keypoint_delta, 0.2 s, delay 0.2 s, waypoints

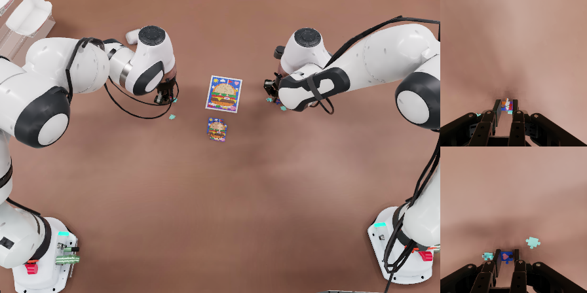R 200 1288 640, -7 100 1, 98 7 -20, 24. L -168 1275 642, 0 100 1, 33 -1 94, 17. Camera 1302, 0 94 34, 100 0 0

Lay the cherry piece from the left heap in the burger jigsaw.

R500501499505502500496501501 L498502498496500494500499502
